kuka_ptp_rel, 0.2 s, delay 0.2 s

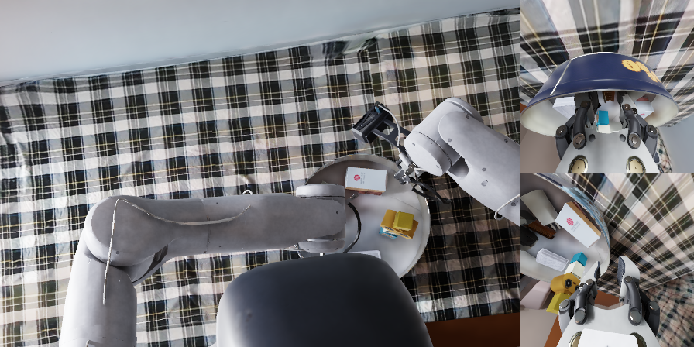R joints -31 -33 23 -105 -24 6 86, 365 -267 102, -1 -1 -100, 64 -77 0, 31. L joints 15 -93 17 -80 -151 3 64, 294 -99 24, 7 -9 -99, 99 -7 8, 29. Camera 175 31 1277, 18 -2 -98, -11 -99 0

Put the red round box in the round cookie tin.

R: GRIP(30.3)
L: PTP_REL {A1 -3.90, A2 4.63, A3 -2.46, A4 -7.57, A5 -2.86, A6 -0.41, A7 4.11}
L: GRIP(28.5)
